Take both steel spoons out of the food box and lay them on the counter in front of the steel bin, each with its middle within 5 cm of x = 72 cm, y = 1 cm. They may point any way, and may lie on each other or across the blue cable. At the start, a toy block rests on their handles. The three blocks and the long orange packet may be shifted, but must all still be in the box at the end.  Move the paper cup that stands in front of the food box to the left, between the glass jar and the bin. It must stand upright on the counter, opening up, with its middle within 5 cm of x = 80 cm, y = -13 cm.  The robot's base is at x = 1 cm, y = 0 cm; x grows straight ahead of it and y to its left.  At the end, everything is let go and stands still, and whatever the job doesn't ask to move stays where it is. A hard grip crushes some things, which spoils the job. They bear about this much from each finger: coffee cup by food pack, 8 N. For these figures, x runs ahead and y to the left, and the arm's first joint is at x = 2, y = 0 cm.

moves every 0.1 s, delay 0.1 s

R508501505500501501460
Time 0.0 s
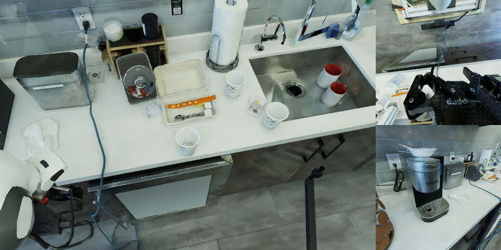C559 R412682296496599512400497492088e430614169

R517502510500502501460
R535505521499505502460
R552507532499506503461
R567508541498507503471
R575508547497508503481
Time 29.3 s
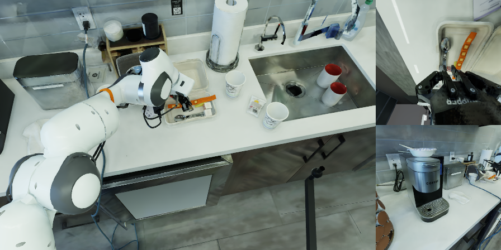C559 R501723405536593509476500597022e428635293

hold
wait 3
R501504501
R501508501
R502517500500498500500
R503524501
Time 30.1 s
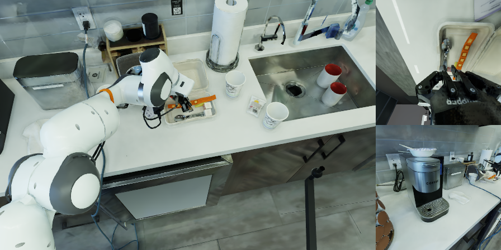C559 R501723404536593508476501597022e428635293

R503530502
R504533503
R505533505
R505532507
R506526509
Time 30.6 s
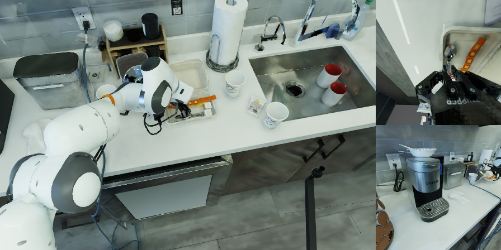C559 R501732402536593508475502597022e428636294

R506520511
R506514510
R506509510
R506507510
R506506510
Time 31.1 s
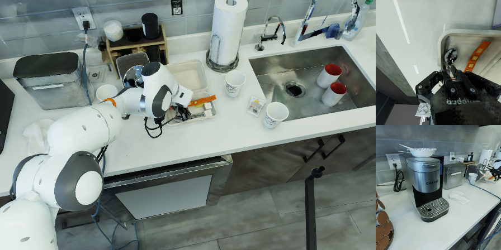C559 R500737402536593508474502596022e428638295

R506506510
R505506510
R504505508
R501503506
R499502504
R498500502
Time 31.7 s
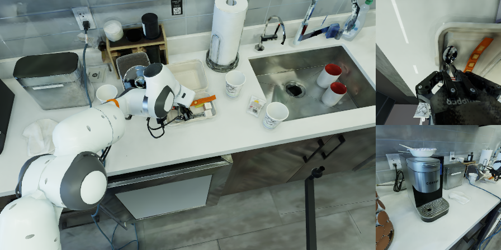C559 R502739404536593509474501596022e429641296

R498499501
R499498499
R499499498
R500499498
R500499497
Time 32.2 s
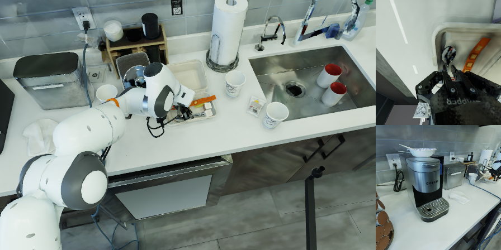C559 R502738405536593510474500597022e429641296

R500499497
R500499497
R500499497
R500499497
R499499498
R499499498
R499499498
R499499498
R499499498
R499499498
R499499498499500501478
R499499498499500501478
R499499498499500501482
R499499499500499500492
R500499499500499500494
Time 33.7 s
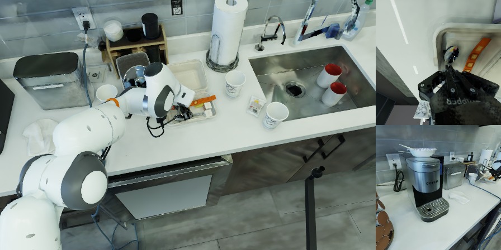C559 R502738405536593509474500597007e429641296

R500500499500499500494
R500500500500499500494
hold
hold
hold
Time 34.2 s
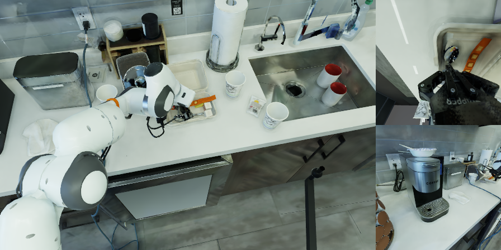C559 R502738405536593509474500597007e429641296

hold
R498498500500500502494
R496496500499500504494
R491490498498500510494
R487486497496500516494
R481480497497501521494
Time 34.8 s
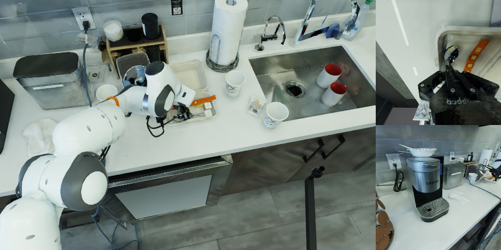C559 R500737404531595508473501596007e430640296

R477477497498501524494
R472474496501502524494
R467474495504503523494
R469467495504502516494
R471462493502502510494
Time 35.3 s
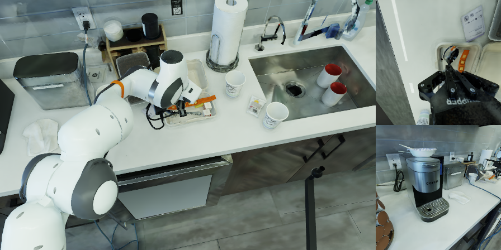C559 R491728402504600508476493597007e436634292

R477466491500501506494
R482473491499501503494
R489486492
R495497494
R499504495498503500494
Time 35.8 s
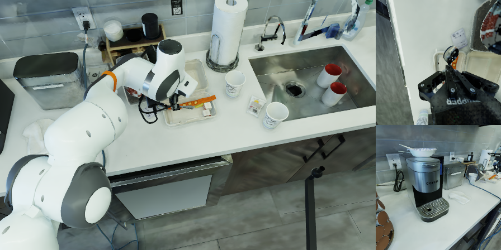C559 R483716401497599511475489596007e436627287

R501506496498503500494
R502505496498503500494
R502504497499503500494
R502503498499503500494
R503502499
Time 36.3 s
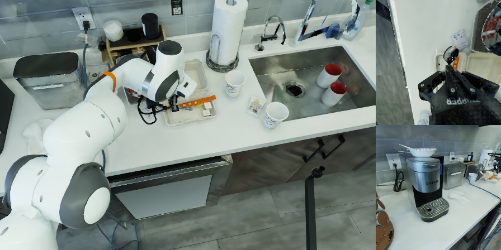C559 R483717400496599510476490597007e435626287

R503501500
R503500500
R503500500
R502500500
hold
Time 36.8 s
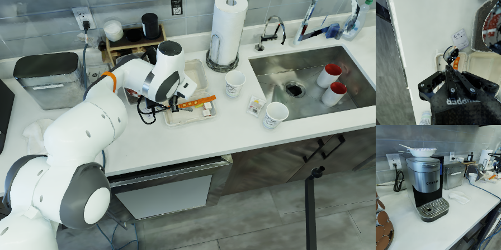C559 R483717399496599509478490597007e435626286

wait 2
R492499497500497498494
R483498494501495498494
R463495486502490496494
R445491478503485495494
R428487469505480494494
R418485461506478494494
R414484455506476494494
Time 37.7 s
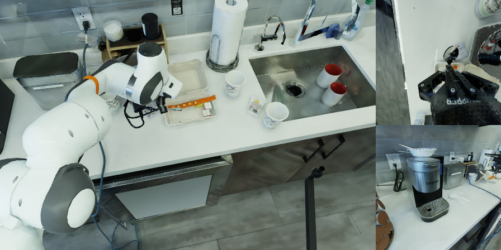C559 R469716396500600510466491593007e429619281

R413485451506475495494
R415486450507475495494
R417486451507475495494
R419487453507475494494
R420487455507475494494
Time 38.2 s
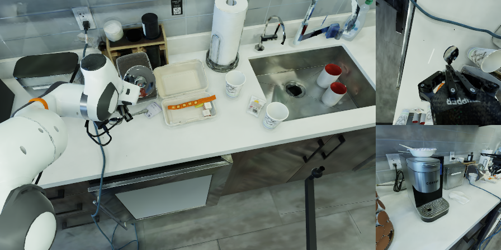C559 R436711383504599515440490579007e421604263

R418489461508474494494
R417492467509473494494
R420499481509470493494
R423506493509468492494
R435517514509466492494
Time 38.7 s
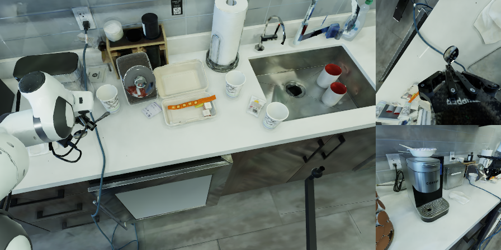C559 R405708372506597524416492553007e417598251

R446526530509464491494
R459540543508467491494
R467551550507470492494
R476559547506478494494
R483563541504486496494
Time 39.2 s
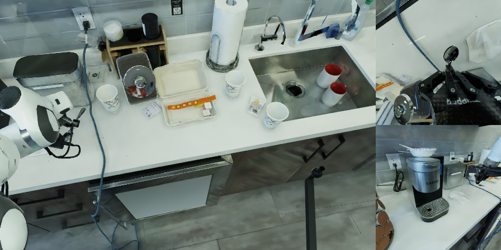C559 R386718379504594533402498517007e412602258

R490555531503491498494
R494545525503494499494
R497530520503496499494
R499518516504496499494
R499508513504497499494
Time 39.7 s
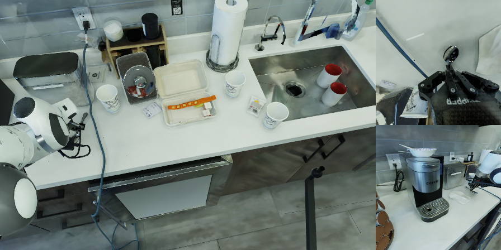C559 R382737386503594534400500510007e406612272

R500502511503497500494
R500501508503498500494
R500501508503498500494
R500501508503498500494
R500501508503498500494
R500502506502498500494
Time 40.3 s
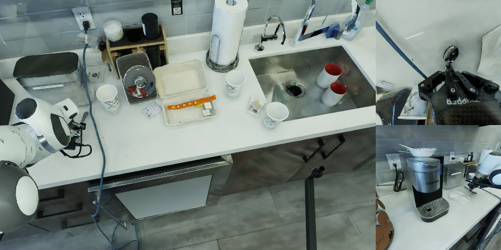C559 R382738387503593535400500509007e406613273

R500502505
R500501503
hold
hold
hold
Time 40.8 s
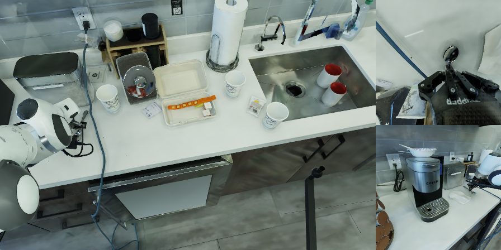C559 R382738389502593537400500507007e406614274

hold
hold
R500500499500500500540
R500500499500500500540
R500500499500500500540
R500500499500500500540
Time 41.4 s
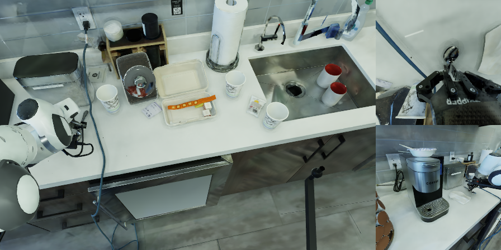C559 R382739389502593537400500507024e406614274

R500500499500500500540
R500499499500500500540
R500499499500500500540
R500499499500500500532
R500499499500500500523
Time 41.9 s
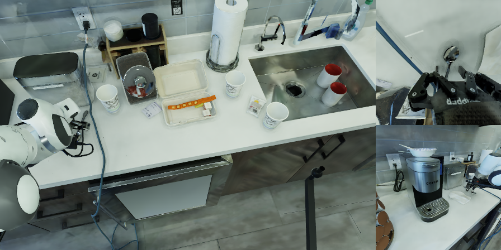C559 R382739389502593537400500507070e406614274

R500499499500500500514
R500499499500500500505
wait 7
R500496499
R500491499
R500480499
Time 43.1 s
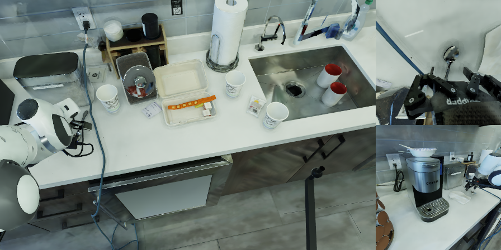C559 R382739389502593537400500507088e406613274

R500470498
R502454487
R505442475
R506438463
R507438454497500499500
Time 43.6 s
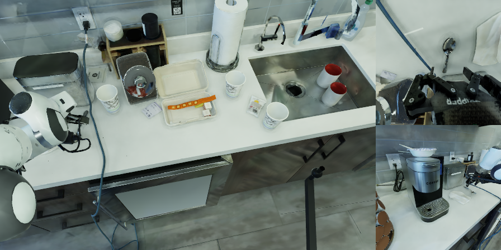C559 R383726389502592539400499507088e408609268

R506448453497500500500
R506457456497500499500
R505470464497500499500
R503480471497500499500
R502490479497500499500
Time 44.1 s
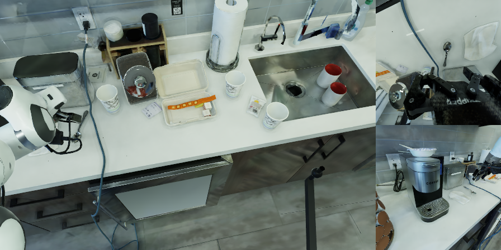C559 R385708378502592539400499507088e414599252

R501497486497500499500
R500500490497500499500
R499501492497500499500
R499500493
R499500493
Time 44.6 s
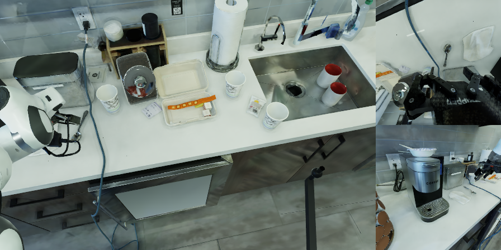C559 R385706375502592539400499507088e415598249

R499499495
R499498497
R500498499
hold
hold
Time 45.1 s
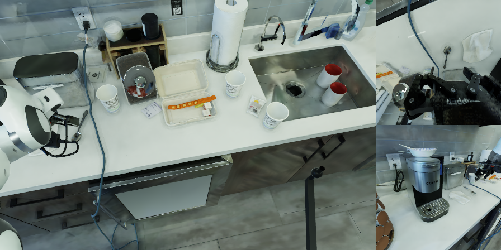C559 R385706374503593537400500507088e415598248

hold
hold
hold
hold
hold
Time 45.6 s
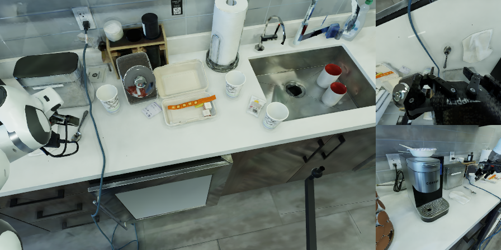C559 R385706374503593537400500507088e415597248

hold
hold
hold
hold
hold
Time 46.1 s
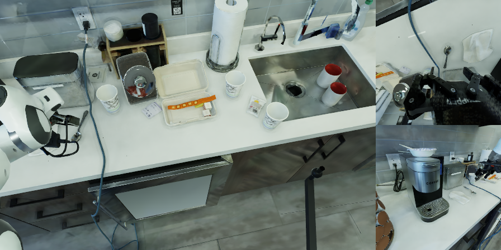C559 R385706374503593537400500507088e415597248

hold
hold
hold
hold
hold
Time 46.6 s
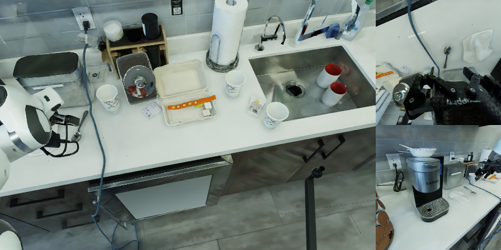C559 R385706374503593537400500507088e415597248

done
